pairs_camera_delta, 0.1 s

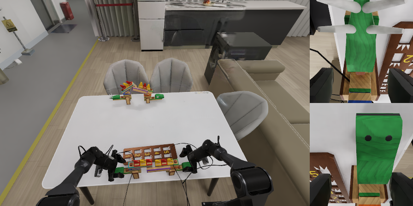R 169 355 827, -48 61 62, 7 74 -67, 66. L -180 364 773, 49 58 65, -8 -72 69, 62. Camera 907, 0 -69 -72

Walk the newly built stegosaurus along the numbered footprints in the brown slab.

R: position x=-4 y=+6 z=-10 rotation rx=-2.0 ry=-2.1 rz=-0.8 grip=-1 | L: position x=+0 y=+0 z=+0 rotation rx=+0.1 ry=+0.1 rz=+0.0 grip=-1
